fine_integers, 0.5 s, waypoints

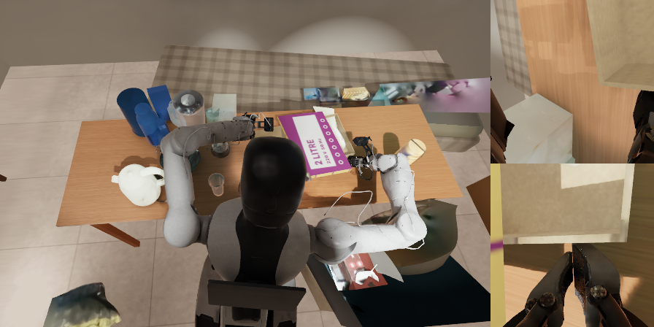R 472 -457 25, 42 45 -78, 34 -88 -33, 0. L 607 40 72, 60 -22 -77, -80 -9 -60, 106. Camera -194 46 1203, 46 1 -89, 7 -100 2
47174,-45705,2469,-26050,-3420,-7067,0,60733,4037,7168,-19377,19024,-9040,10627

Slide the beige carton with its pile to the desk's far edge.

48215,-46167,2317,-26185,-3001,-7196,30,63548,3911,7133,-19402,18455,-9491,10626
